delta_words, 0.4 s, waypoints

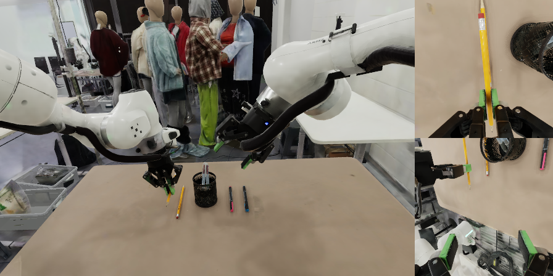R 36 336 568, -62 79 3, 79 62 -3, 80. L -156 491 647, 17 99 -1, 98 -17 -5, 6. Camera 579, -3 43 90, 100 7 0

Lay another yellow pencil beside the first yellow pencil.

R tipaway 0 L left 25 down 45 away 35 tipaway 1 tipleft 9 close 6
